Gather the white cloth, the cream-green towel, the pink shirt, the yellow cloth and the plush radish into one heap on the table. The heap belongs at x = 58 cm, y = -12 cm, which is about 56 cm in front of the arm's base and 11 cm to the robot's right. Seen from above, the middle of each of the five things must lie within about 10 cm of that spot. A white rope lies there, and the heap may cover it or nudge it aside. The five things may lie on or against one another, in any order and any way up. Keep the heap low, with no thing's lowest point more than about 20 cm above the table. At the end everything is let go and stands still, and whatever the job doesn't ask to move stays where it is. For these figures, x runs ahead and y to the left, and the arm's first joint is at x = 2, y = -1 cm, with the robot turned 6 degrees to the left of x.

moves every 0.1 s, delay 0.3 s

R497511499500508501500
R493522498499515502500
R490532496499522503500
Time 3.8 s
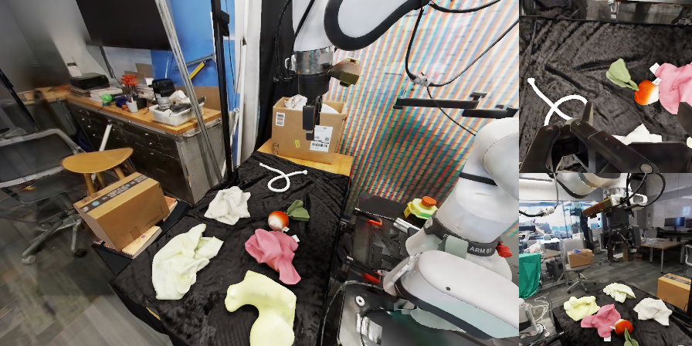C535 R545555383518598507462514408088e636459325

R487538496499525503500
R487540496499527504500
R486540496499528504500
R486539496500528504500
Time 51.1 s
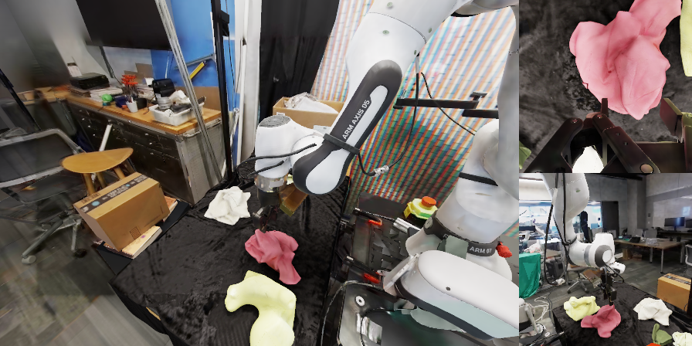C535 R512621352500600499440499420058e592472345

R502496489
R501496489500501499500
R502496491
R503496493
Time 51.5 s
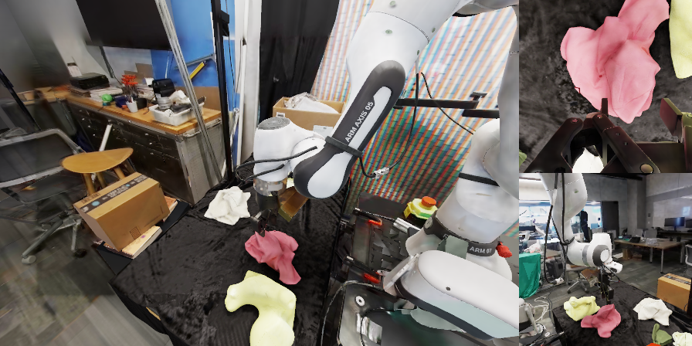C535 R512621349499600499438499422058e592472344

R504497496
R504497497
R504497497
R504497497
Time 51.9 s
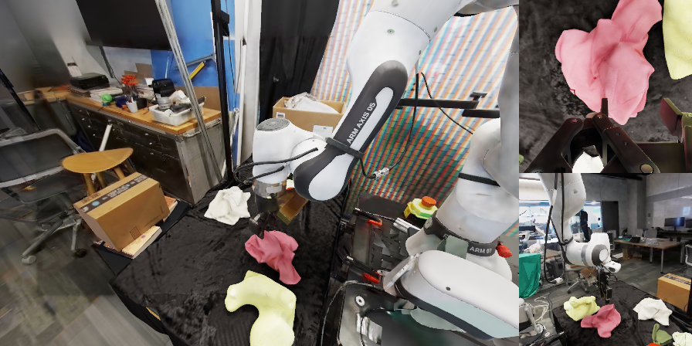C535 R511621347499600499437499422058e591472343

R504497497
R504497497
R504497498
R505497499
R505497501
R504497502
R504497503
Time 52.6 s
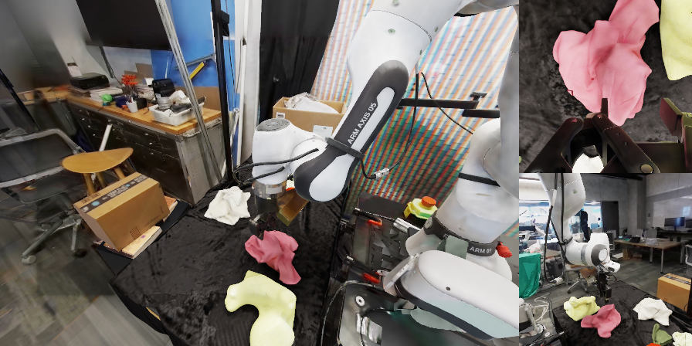C535 R511620346499600499437499422058e591472343

R504497503
R504497503
R504497503
R504497503
R503497502
R502497502
R502498501
R502499500
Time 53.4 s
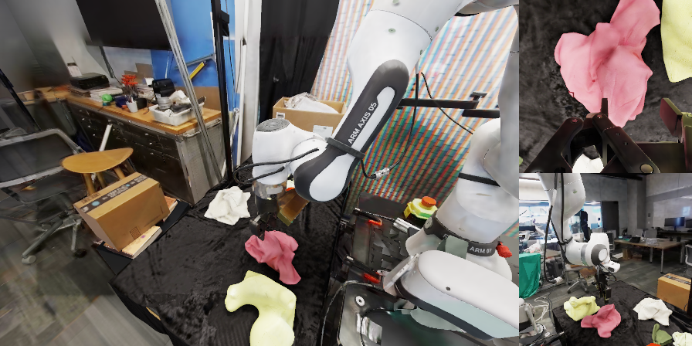C535 R511620346500600499437499422058e591472343

hold
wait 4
R501514502500500500530
R501529503500500500530
R499531503500500500528
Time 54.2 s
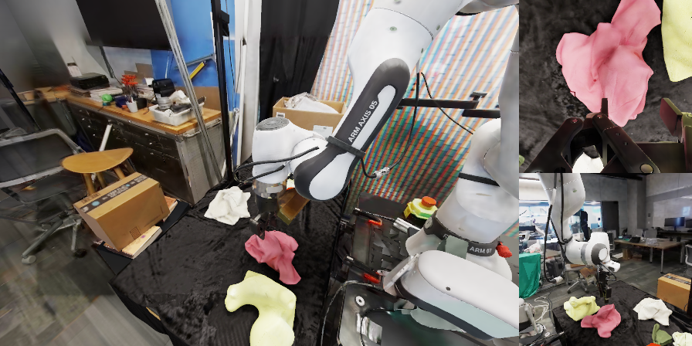C535 R511620346500600499437500422058e592471343

R496542502500501501518
R493550501500501502509
R491544499
R489546498
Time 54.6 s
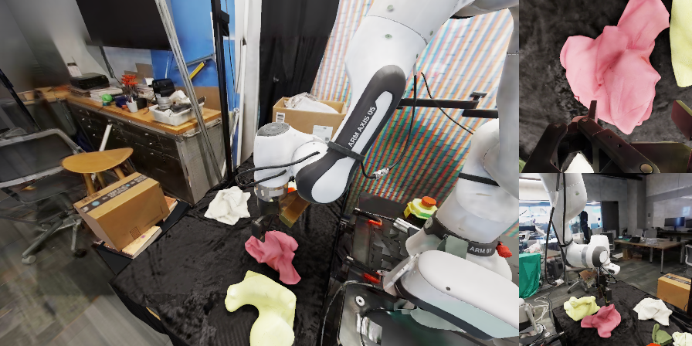C535 R514624347502600500438501422083e590473344

R488544499
R487542500
R488533500
R489531500
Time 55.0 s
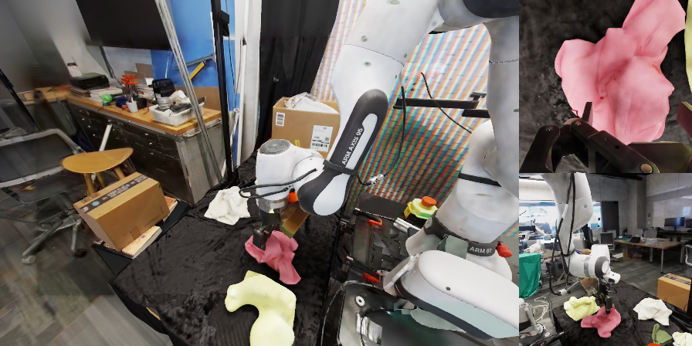C535 R515634347502600500437501422088e583478347

R489528501
R490526501
R491525501
R491524501
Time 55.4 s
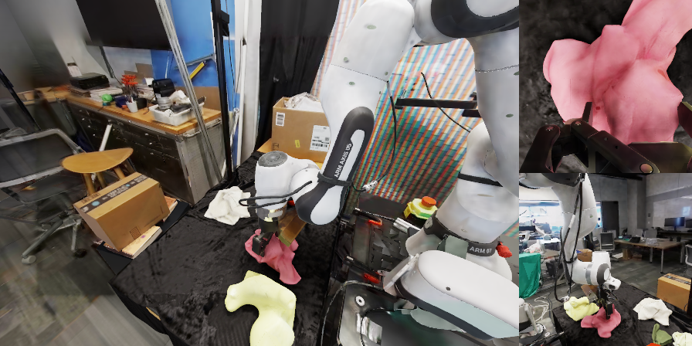C535 R514641347502600499437501422088e578483348

R492523501
R492522501
R493523501
R493522501
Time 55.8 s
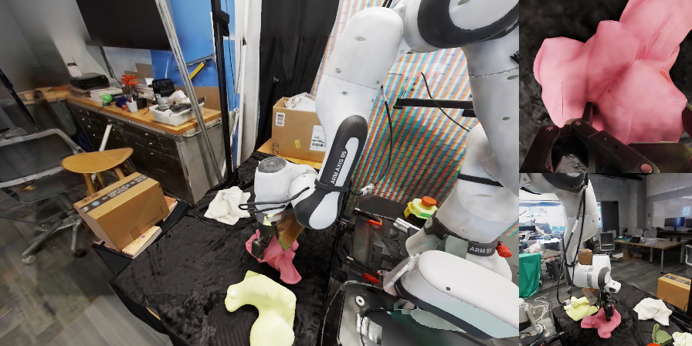C535 R514646347502600499437501422088e575486348

R494521501
R495519500
R495518500
R495517499
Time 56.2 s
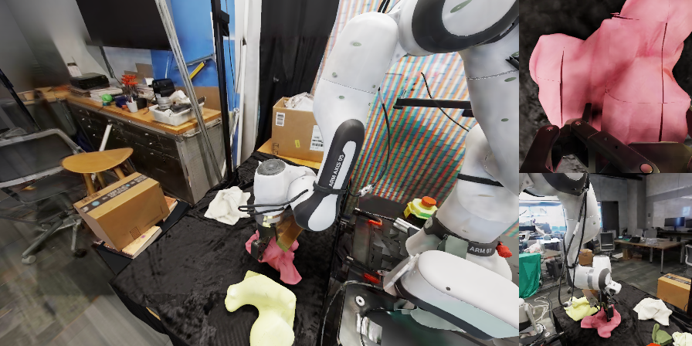C535 R513647347501600500437501422088e574487348

R495516499
R495516499
R495515499
R495515499
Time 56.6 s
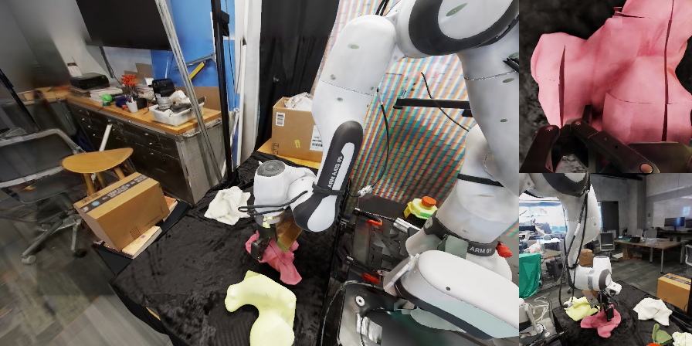C535 R513648347501600500437501422088e573488348

R495514499
R496513500
R496513500
R496513500
R496513500
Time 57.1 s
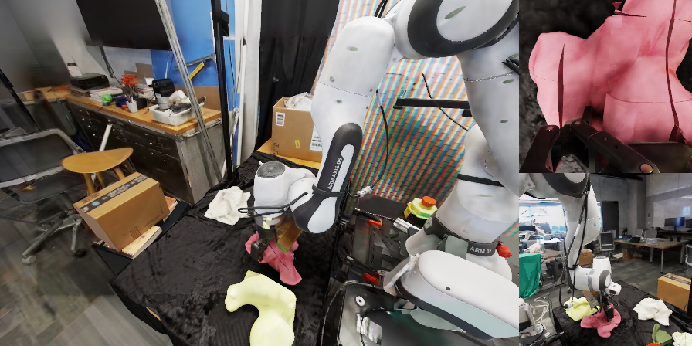C535 R513649347501600500437501422088e573488347

R496513500
R496513500
R496512500
R496512500
R496512500
R496512500500500501460
R496512500500500501460
R497513500500500501460
R500515500500500500460
R503518499499500499460
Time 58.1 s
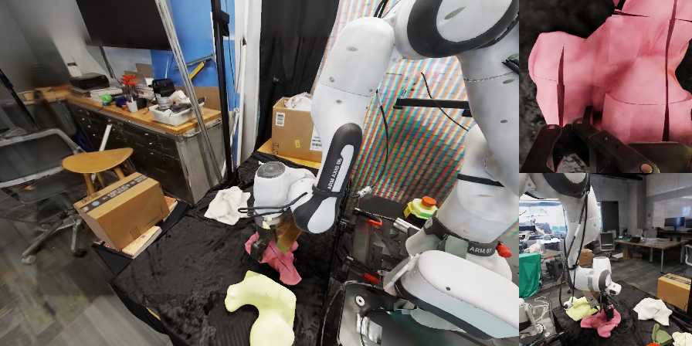C535 R512649347501600500437500422082e573488347

R506520500499500498460
R506520501499501498460
R507520501499501498460
R507520501499501498460
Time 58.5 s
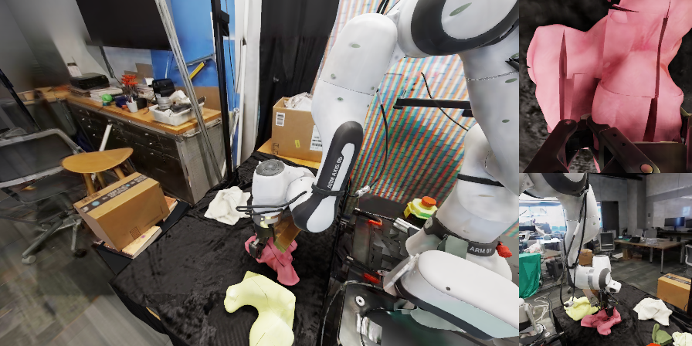C535 R510647347499600500438500422066e573488347

R507520501
R507520501
R507520501
R507520501
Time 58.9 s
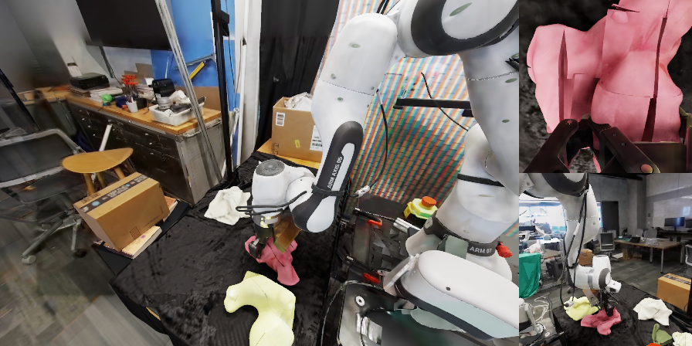C535 R510647347499600500438500422065e573488347

R507513501
R507505501
R507490502
R507475503
R509456508
R510439513
R513428520
R516424524
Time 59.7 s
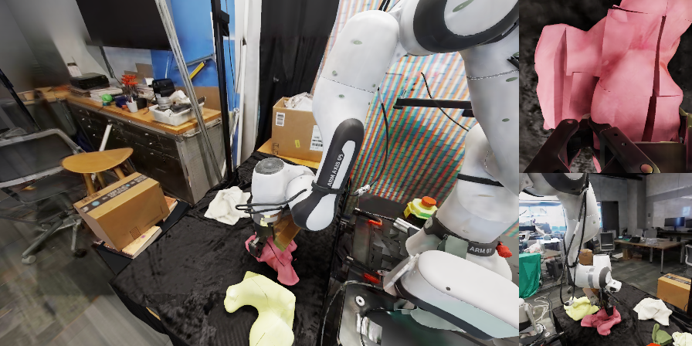C535 R510645347499600500437500422064e575486347

R516445518
R515466509
R513486500
R511496496498498499490
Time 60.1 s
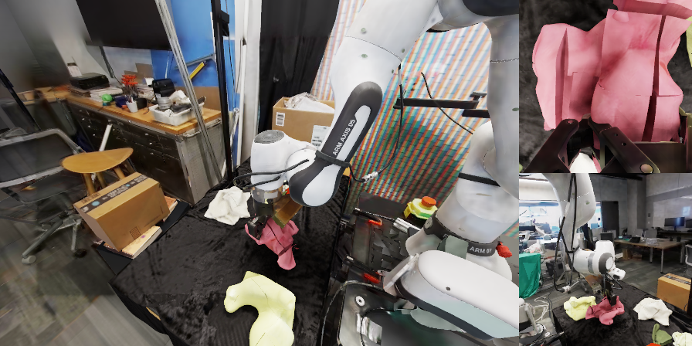C535 R510627353499600500436500423064e586476348

R508499496498498499490
R505498498
R503497499
R503497499
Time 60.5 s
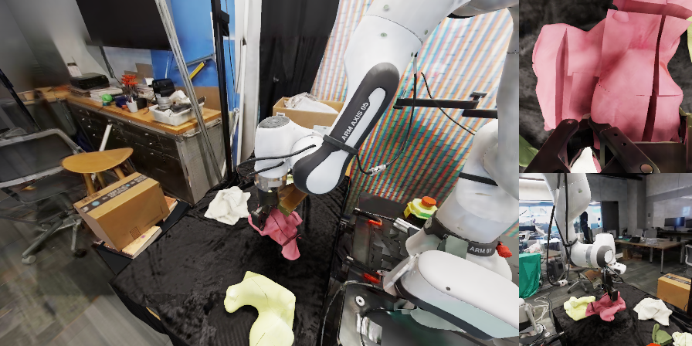C535 R513622355500600501436501423064e592472346

R503497499
R503497499
R503497499
R502497499
R502496499
R502496499
R502497499
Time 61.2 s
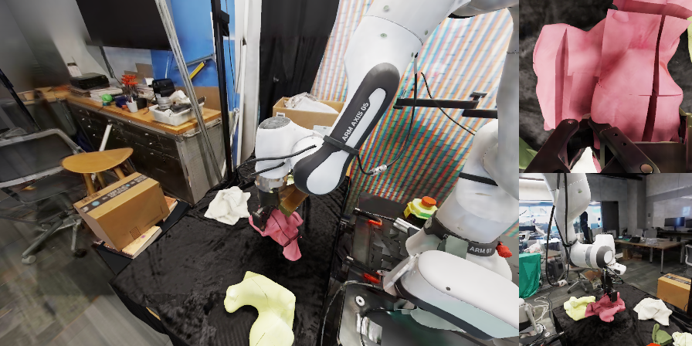C535 R513622355500600501436501423064e592472346

R502497499
R502497500
R502497500
R501497500
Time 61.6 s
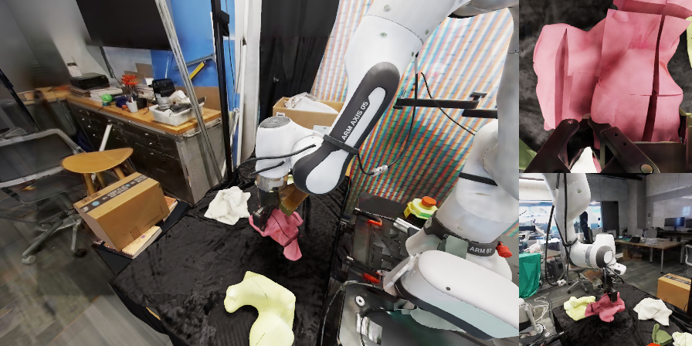C535 R513622354500600500437500422064e592472346

R501497500
R501497500
R501497500
R501497500
R502497500
R502498499
R502499499
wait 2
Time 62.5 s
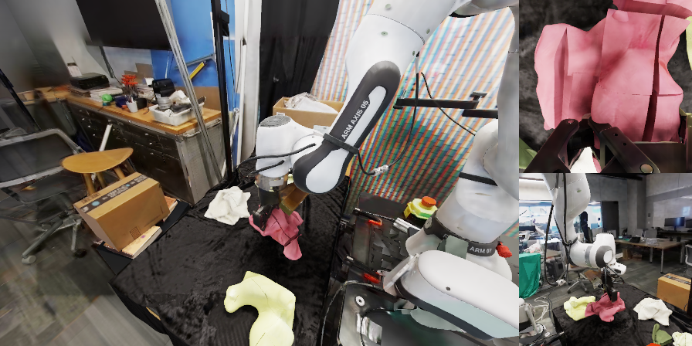C535 R513621354500600500437500422064e592472346

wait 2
R505489513500492500490
R510478526500485500490
R515469539500479500490
R518465546501477500490
R519468546501476500490
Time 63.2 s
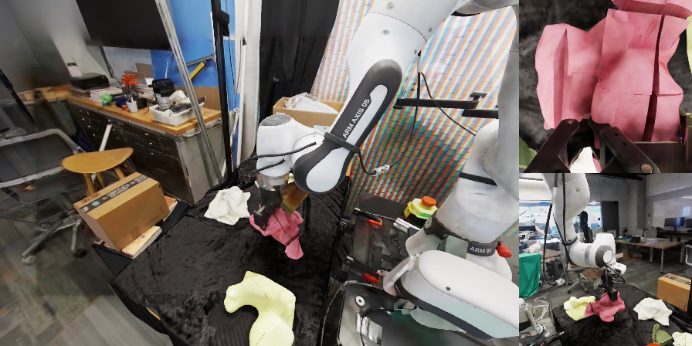C535 R514620355500600499441499420064e594471346

R518473542501477500490
R514481531501482500490
R513485530500482500490
R513487532500481500490
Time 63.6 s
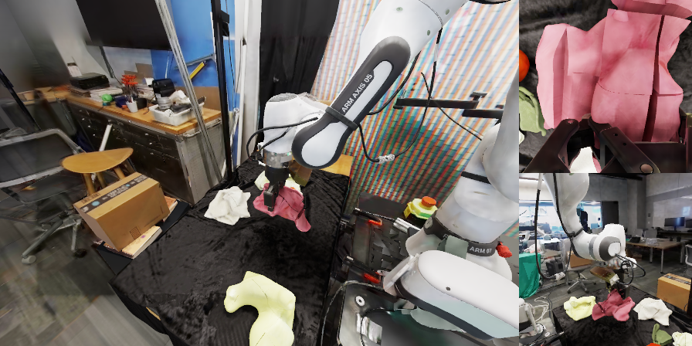C535 R519611369500600499461500408064e601467346

R511490529500483500490
R512492535500483501490
R512493538500482501490
R510495534500484500490
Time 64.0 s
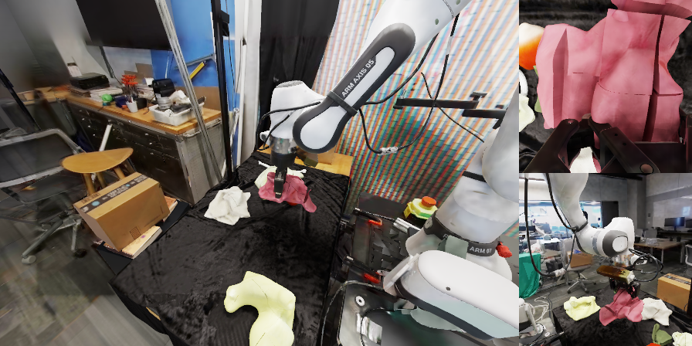C535 R524606379501600499479500402064e606465345

R511497538500483500490
R510498541500482500490
R507498537500484501490
R508502541500483501490
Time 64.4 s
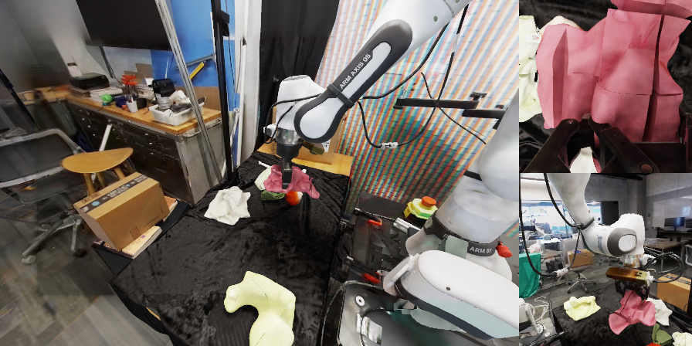C535 R528604389501600499497499400064e609465347

R508505543500482500490
R505507538500484500490
R504517539500483500490
R504526540500481500490
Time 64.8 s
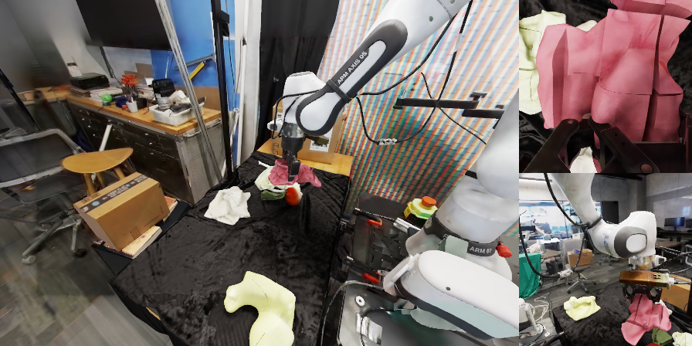C535 R533604398500600500512500401064e610465348

R502527535500484500490
R499536532501486500490
R495540528502488501490
R493542524502490501490
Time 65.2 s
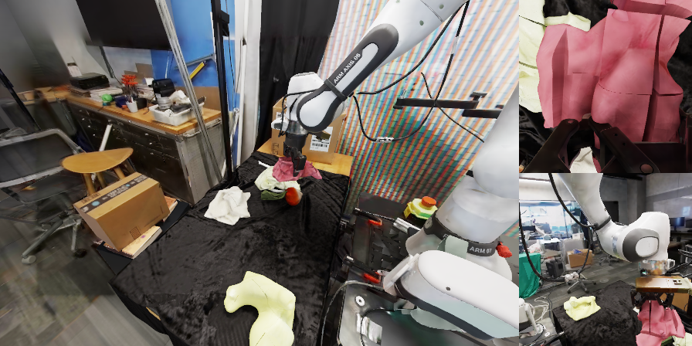C535 R538606408501600499532498405064e610466353

R492533519502493502490
R491530517502496502490
R491526515502497502490
R491525514503498501490
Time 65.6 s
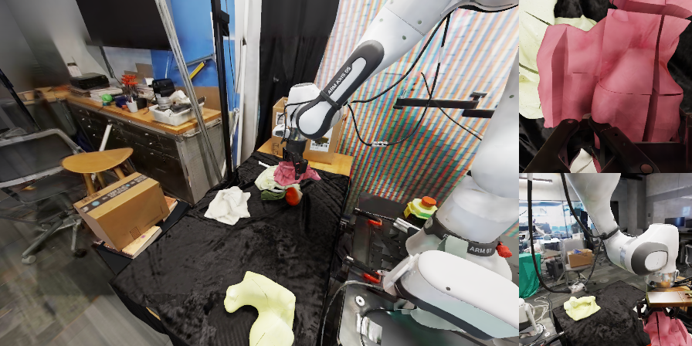C535 R540614412502600498542497409064e607470360

R492523514503499501490
R492522513503499501490
R491521512
R491520511503500501490
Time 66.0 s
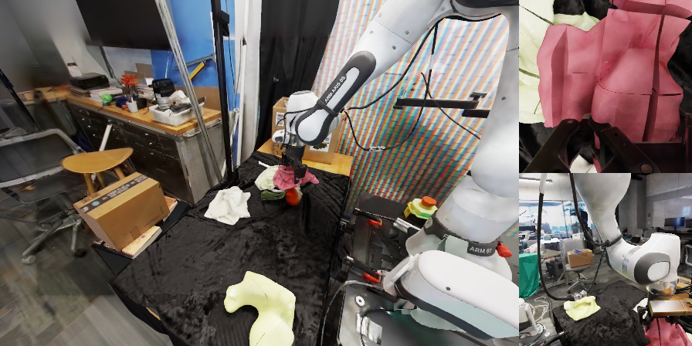C535 R540620413501600497544497410064e605472364

R491519511503500501490
R491519511503500501490
R491516510503500501490
R491513510503501501490
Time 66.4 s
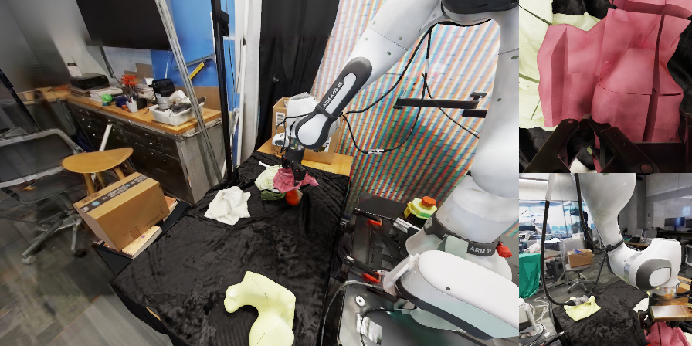C535 R540623414501600497545497411064e603474366

R491511510503501501490
R491510510503501501490
R491509509503500501490
R491509509503500501490
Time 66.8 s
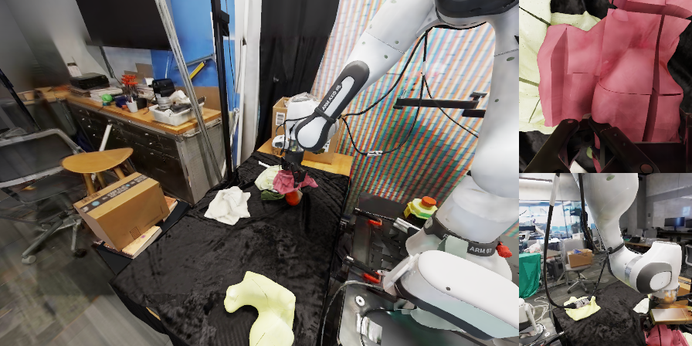C535 R540625414501600497545497411064e603475368

R491510509503500501490
R491510509503500501490
R491510509503500501490
R491510509503500501490
R491510509503500501490
R493509507
R495507505
R497503503
R499500502
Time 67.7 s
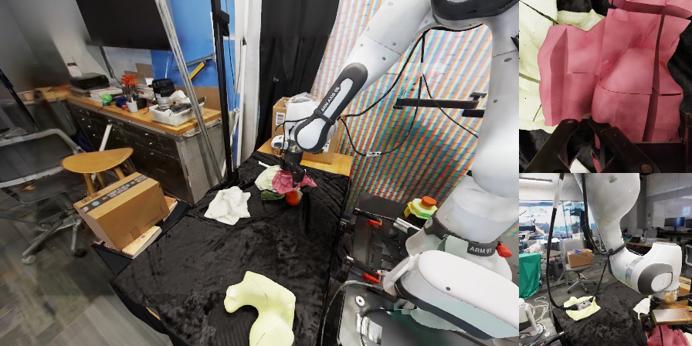C535 R539626416500600498546498411064e602476369

R500499502
hold
hold
hold
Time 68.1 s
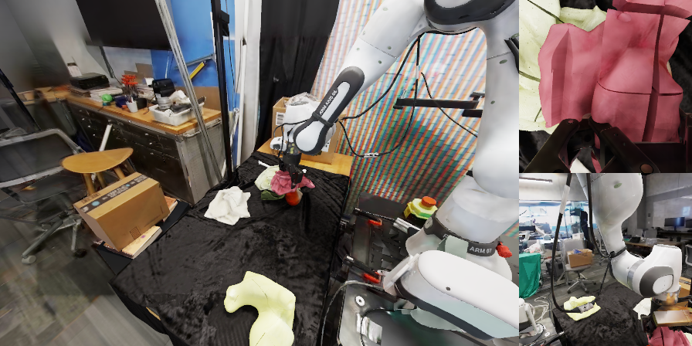C535 R538628416500600499546499411064e600478370

hold
hold
hold
hold
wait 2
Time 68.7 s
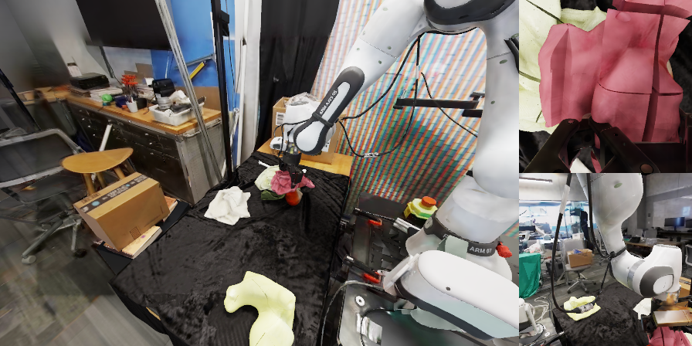C535 R538628417500600499545499411064e600478370

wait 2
R500498500500500500524
R500497500500500500524
R500495500500500500524
R500493499500500500518
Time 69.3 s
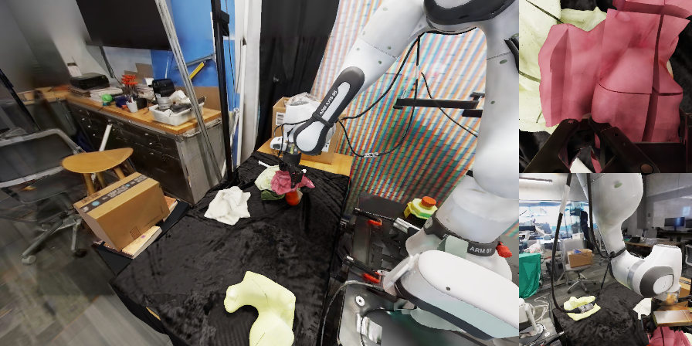C535 R538628417500600499545499411063e600478370

R501486499500500500509
R501480499
R501467498
R501456495
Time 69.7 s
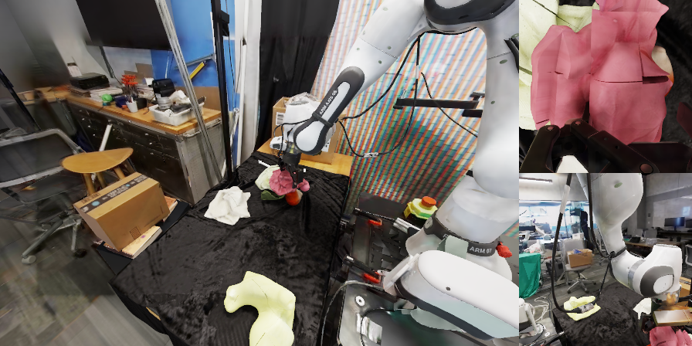C535 R537628417500600500545500411088e601477369

R498453492498504498500
R495455489496508498500
R488464488495515498500
R482473487493520498500
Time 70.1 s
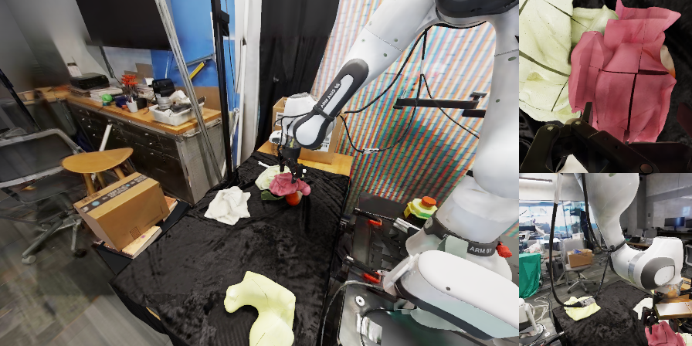C535 R536620419499600502544502410088e602475366

R475486486492524498500
R470494486492525498500
R467503486491526499500
R465509487491526499500
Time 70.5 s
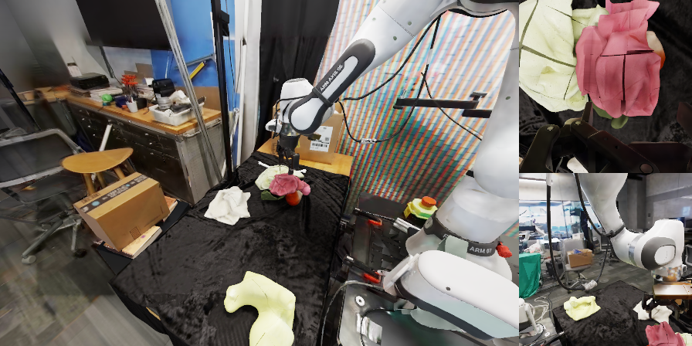C535 R532610418500600501531500405088e604471361

R465514489490526499500
R466515491490526499500
R466515492491527500500
R466515492491527500500
